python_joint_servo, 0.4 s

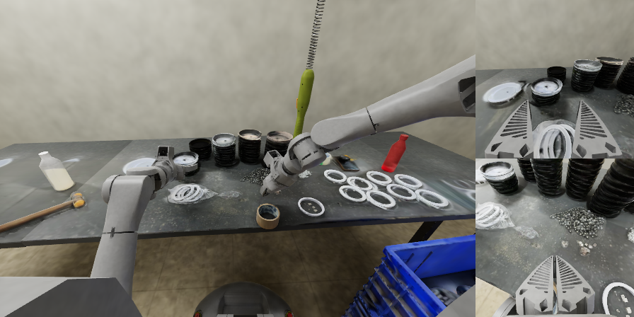R joints 27 -40 -136 -110 128 -16 -30, 341 -87 63, 47 21 -86, 42 -91 0, 3. L joints 80 4 -6 -124 -1 64 -5, 436 278 145, 91 0 -42, 0 -100 -1, 118. Base. Camera -233 24 567, 87 0 -50, 0 -100 -1
right.servo_j([0.475, -0.706, -2.373, -1.916, 2.237, -0.284, -0.529])
right.gripper.move(0.003)
left.servo_j([1.399, 0.076, -0.096, -2.173, -0.025, 1.113, -0.094])
left.gripper.move(0.118)
base.move(0.000, 0.000, 0.000)

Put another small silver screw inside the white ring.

right.servo_j([0.614, -0.970, -2.523, -2.139, 2.078, -0.299, -0.532])
right.gripper.move(0.000)
left.gripper.move(0.119)
